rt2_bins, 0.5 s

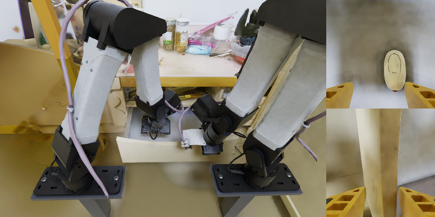R 169 -148 89, 38 -2 -93, 93 1 38, 37. L 278 39 51, 47 4 -88, 0 -100 -5, 60. Camera -196 25 589, 75 -3 -66, -2 -100 1

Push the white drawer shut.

0 167 129 131 128 112 129 151 118 148 222 128 127 129 52
